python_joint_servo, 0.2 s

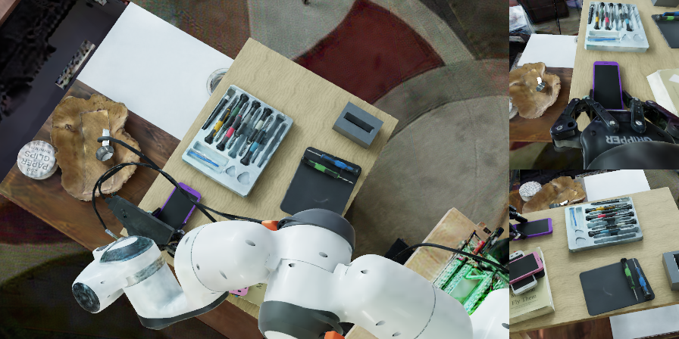R joints 13 63 18 -80 -63 112 -37, 624 168 243, 13 -64 -76, -98 -20 1, 67. Camera 331 192 1643, 16 -17 -97, -74 -68 0
arm.servo_j([0.234, 1.108, 0.321, -1.401, -1.105, 1.946, -0.653])
arm.gripper.move(0.067)

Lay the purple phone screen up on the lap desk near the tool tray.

arm.servo_j([0.233, 1.108, 0.317, -1.403, -1.102, 1.960, -0.648])
arm.gripper.move(0.027)
